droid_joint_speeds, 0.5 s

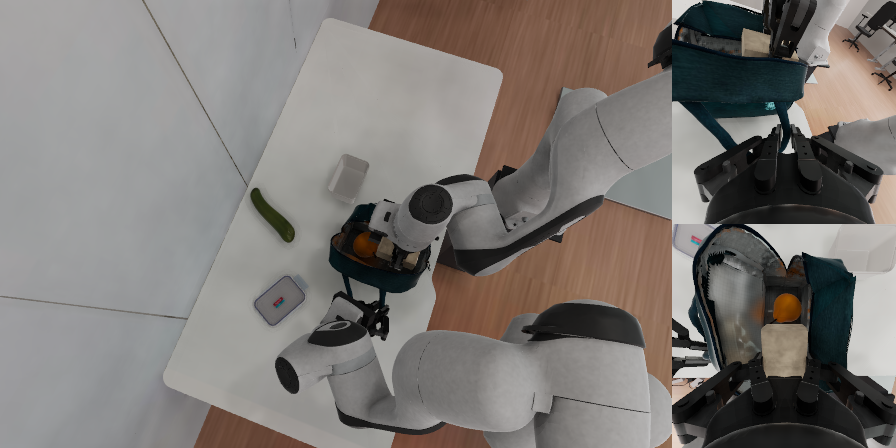R joints 8 -16 41 -155 17 142 -9, 276 39 152, 2 1 -100, -2 -100 -1, 53. L joints 0 -4 11 -154 -32 112 86, 276 189 126, -40 -59 -70, -92 24 32, 14. Camera 339 310 1171, 10 -26 -96, -94 -34 0

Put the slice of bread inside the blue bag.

[-0.13, 0.40, 0.05, -0.09, -0.50, 0.41, 0.36, 0.85, 0.00, 0.00, 0.00, 0.00, 0.00, 0.00, 0.00, 1.00]
